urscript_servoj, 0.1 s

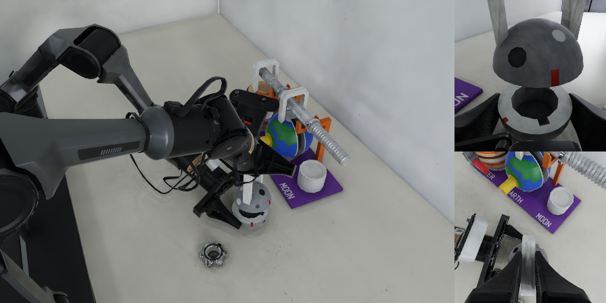R joints 12 88 -61 25 37 -40, 369 -166 180, 45 33 -83, 60 -80 1, 14. L joints -44 143 -75 31 -53 -13, 365 -158 33, 37 -90 -23, -92 -38 0, 75. Camera 126 -558 669, 31 64 -71, 89 -45 -1
servoj([0.2091, 1.5423, -1.0607, 0.4320, 0.6464, -0.7058]) # right
rq_move(220) # right
servoj([-0.7598, 2.4901, -1.3049, 0.5326, -0.9239, -0.2313]) # left
rq_move(63) # left

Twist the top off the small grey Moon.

servoj([0.2097, 1.5420, -1.0604, 0.4496, 0.6448, -0.7229]) # right
rq_move(255) # right
rq_move(167) # left
